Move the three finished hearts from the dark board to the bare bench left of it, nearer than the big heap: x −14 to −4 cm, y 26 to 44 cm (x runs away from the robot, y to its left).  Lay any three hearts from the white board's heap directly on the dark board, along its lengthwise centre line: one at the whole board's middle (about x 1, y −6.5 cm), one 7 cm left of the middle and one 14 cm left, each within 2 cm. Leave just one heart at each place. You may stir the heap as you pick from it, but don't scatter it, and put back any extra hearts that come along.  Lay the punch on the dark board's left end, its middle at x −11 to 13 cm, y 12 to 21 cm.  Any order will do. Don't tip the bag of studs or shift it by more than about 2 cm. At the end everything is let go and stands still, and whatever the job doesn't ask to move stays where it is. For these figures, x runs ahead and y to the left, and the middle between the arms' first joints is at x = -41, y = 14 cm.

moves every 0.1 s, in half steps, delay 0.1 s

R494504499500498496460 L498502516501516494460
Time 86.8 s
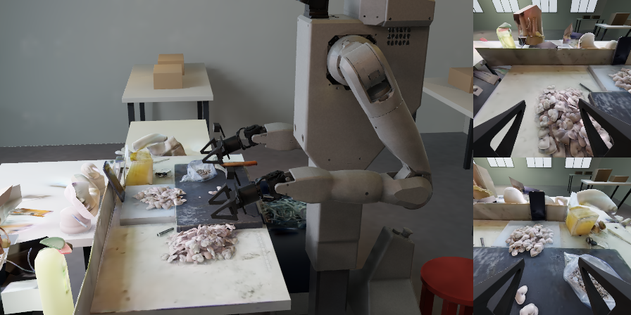C520 R464689760408536488486498599089e622680774 L478688639407535490489499599089e635679661

R484504498501494492460 L499510532499530488460
R480504500501492488470 L498510534498536486472
R472498499501490490490 L495504530495538487493
R474502501501490490500 L496506534495538487500
R474504503501492488500 L495506532493538487500
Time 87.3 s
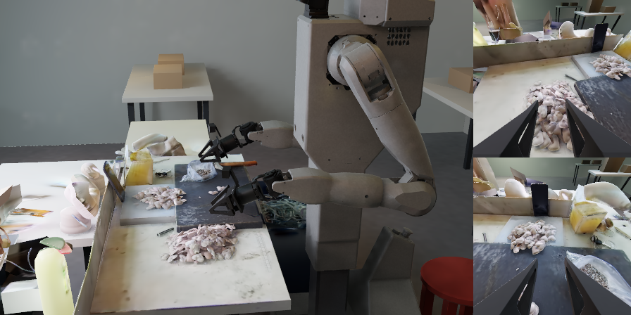C520 R461691759412544484481499598044e616682776 L478690647411544514515500599046e633679647

R475504503503492488500 L496510534495538487500
R474502501503492490500 L495508532493536489500
R476502501503490490500 L495510528491536487500
R476504499501490488500 L497512532491538487500
R476504501503492488500 L495508528491536489500
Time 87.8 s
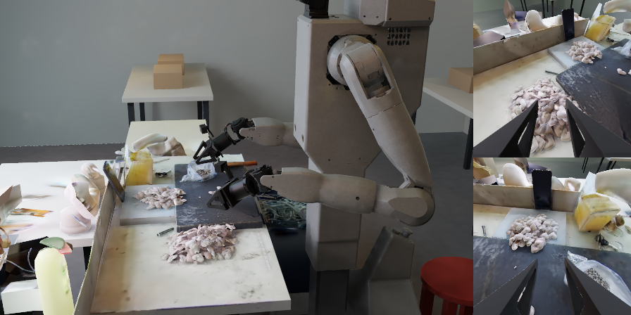C520 R457693759419555479474499597044e607684782 L478690657425553540547500588046e624678625

R474502501503492490500 L495508526489536491500
R474502501503492490500 L495510528489536491500e431472408
R476504499503490488500e451500545 L493510525487536491500
R476502501503490488500e449498547 L492508521487536491500
R475502503503492490500 L488504519487536493500
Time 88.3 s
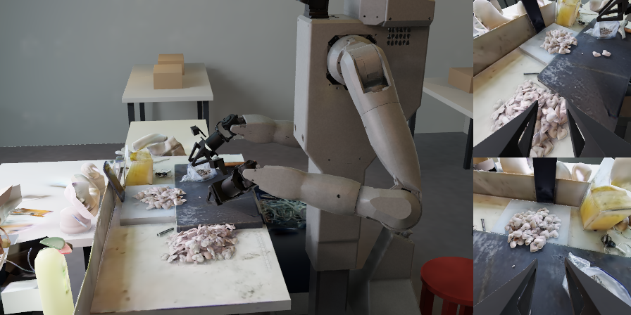C520 R453696758427564475468501595044e597684790 L478692668447563557574501567046e609673604

R474502503503492490500 L488506521487536495500
R475504503505492488500e426452647 L488504521484536496500
R475508505507488487500e411434671 L486502521484536496500
R470508517510488485500e397420674 L486502523486536497500
R466508518512488483500e388414663 L484502522486536499500
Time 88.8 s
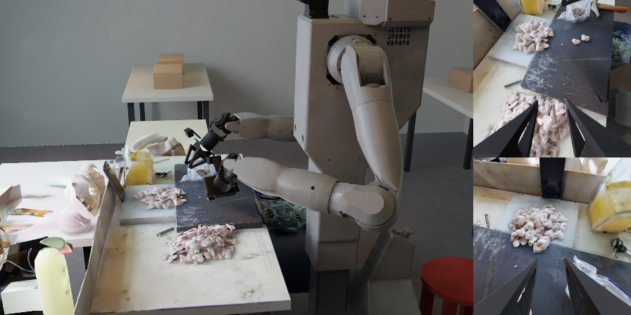C520 R450697756434569470462503592044e586680806 L479694676472572563592501540046e590667593

R466508520512488481500e383408650 L485502525484538500500
R466510518512488481500e381406636 L485502527484538500500
R463510524512488481500e382404620 L485500527484538500500
R459506528512488481500e384406604 L483500528484538502500
R457504528512490483500e390408589 L483500530485540504500
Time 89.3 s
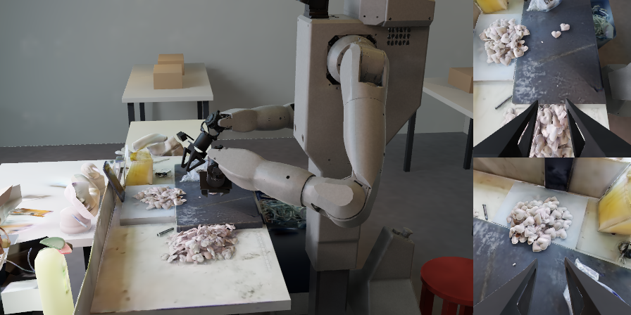C520 R447701755445577468455505589044e570668827 L479695684493580560600502508046e571662590

R455498527513492487500e398414570 L482500532487538505500
R457496526511492489500e408420554 L484498535487536505500
R460494520509492491500e417428543 L485502549490526503500
R462494518509492491500e424434532 L483506565494516503500
R464490516507496495500e441446524 L488504557498510502500
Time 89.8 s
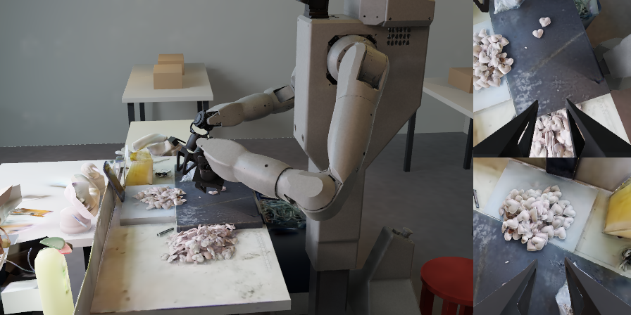C520 R443704756458585470448505585044e552654839 L477696693507587550598504479046e555660595

R466488514504498496500e452458517 L494506560
R468488513504498498500 L491510563
R473492509502498498500 L492516572
R483496504e471470511 L496508558
R488504501e472468513 L494506560
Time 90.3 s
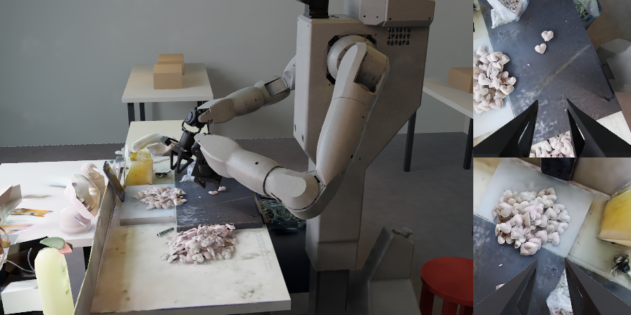C520 R438704757462588471446504584044e542647841 L476698709509587549597504474046e547664606

R483500504 L491512561
R469492511 L487516569
R477492506e477474508 L494508556
R486502502e475468509 L498510560
R486500502 L494516560
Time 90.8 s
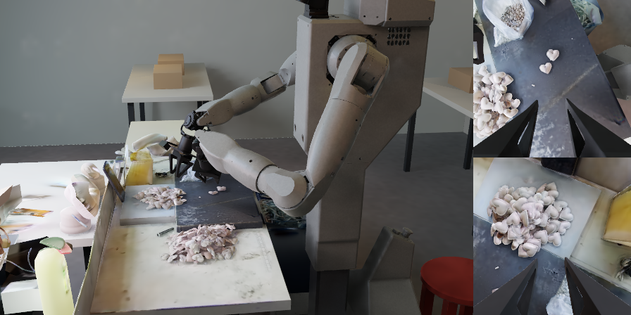C520 R438708756464589471445505583044e538642842 L476700724510586549596504474046e542667617

R473490507 L490518557
R481494506 L496508540
R488500501e479474506 L499512532
R488500501e475468507 L497520526
R484494502 L496526522
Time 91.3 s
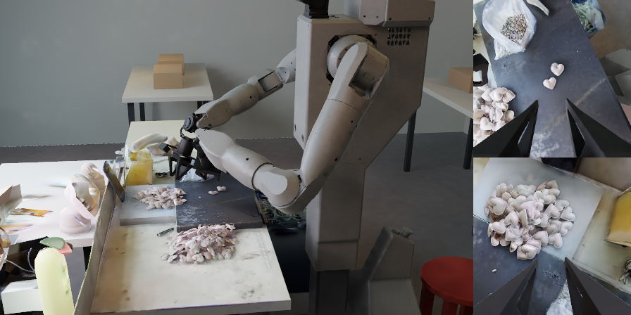C520 R438710755465589471445505583044e535639843 L475702734510586549596504474046e539669625

R473484511 L500522520
R477486510 L502514518
R489496505e485476506 L499516512
R492500503e481474506 L499518508e511510513
R487492507 L501522506e511510513
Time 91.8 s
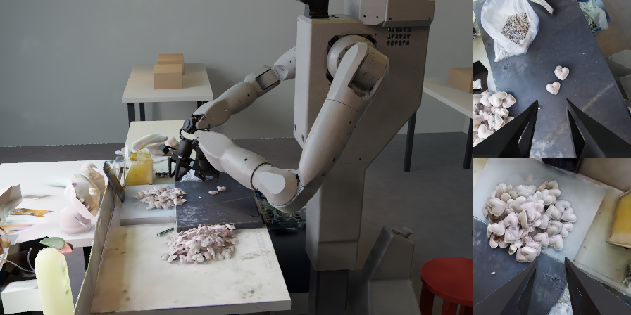C520 R437711755465589471445505583044e532636844 L473705737508587549597505475046e538670629

R473480507 L507522511
R479488506 L505522509
R489496505e487482505 L502516504
R492496503e487482505 L502510502
R487488505 L502508500
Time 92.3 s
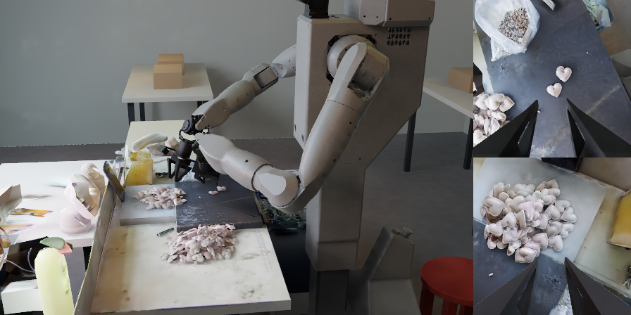C520 R437712755464589471445505583044e530634844 L473708739508587549597505475046e539672631

R479480508 L502508500
R487490507 L502506500
R495498506 L502504500
hold
hold
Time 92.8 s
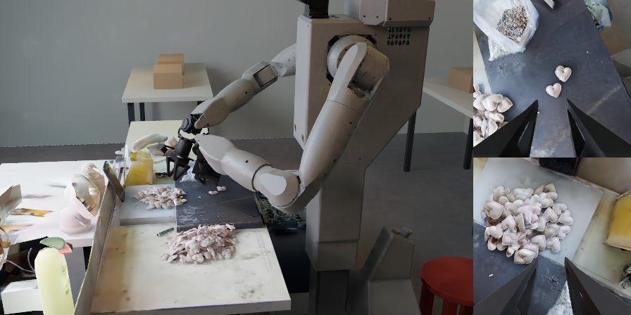C520 R434710755463588471446504584044e529632844 L474709739509587549597504475046e540672631

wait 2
R495510506500482500500 L502506502
R491520513500466500500 L504510504
R484522520504464502500 L505516507
R476514518504468504500 L507516509
R482510502500482502500 L507518509
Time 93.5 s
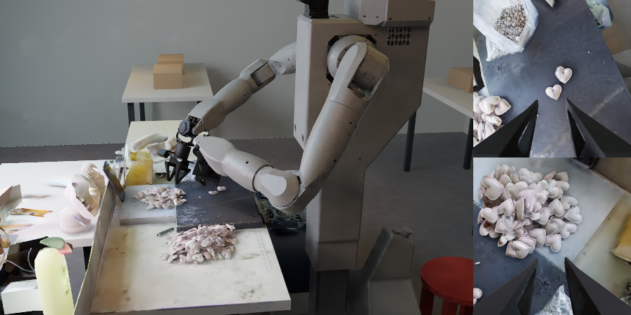C520 R435715758471589464429505570044e527630844 L474711740509587549597504475046e540672632

R483508494 L505518509
R491512487 L505518509
R496514481e483500488 L505518509
R496514479e481498488 L503516508
R492510483 L501516508
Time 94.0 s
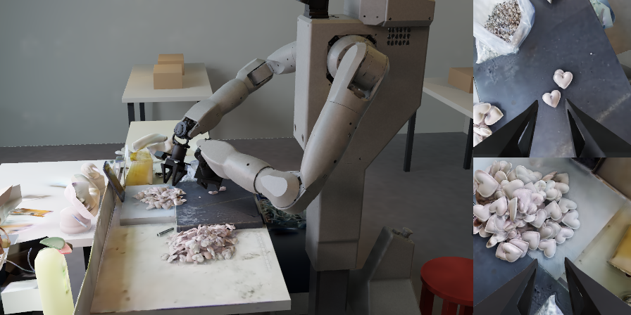C520 R432718758472589463425504566044e524629843 L475715742509587549597504475046e541673634

R484500480 L501514506
R488502477 L501514506
R490502479 L501512506
R490500481 L502510504
R492500485 L502506502
